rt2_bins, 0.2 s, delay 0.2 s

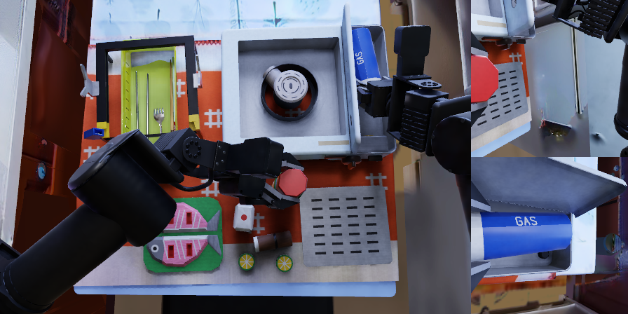R 519 -238 87, 56 9 -83, 8 -100 -5, 54. L 309 -66 191, -13 -80 -58, -99 15 1, 46. Camera 230 11 843, 19 2 -98, 1 -100 -2

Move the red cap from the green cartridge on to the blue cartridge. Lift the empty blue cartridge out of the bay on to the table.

0 128 126 137 128 128 128 223 128 128 131 128 128 128 254
